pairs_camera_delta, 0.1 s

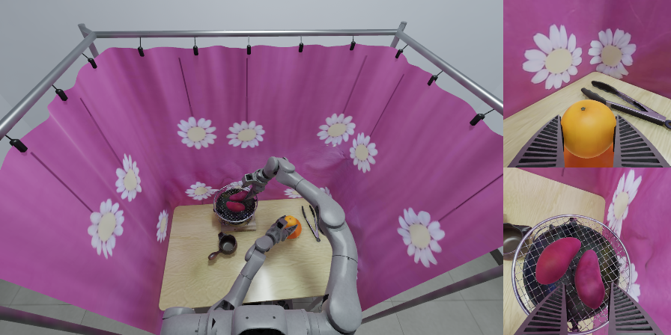R -37 141 1269, -46 46 76, -22 -89 41, 62. L 229 324 1336, 57 -18 80, 75 53 -41, 76. Camera 1307, 2 -66 -75

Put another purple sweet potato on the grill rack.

R: position x=+0 y=-4 z=-2 rotation rx=+0.6 ry=+0.0 rz=+0.0 grip=+2 | L: position x=+8 y=+22 z=+30 rotation rx=+0.4 ry=+0.5 rz=-0.4 grip=-40
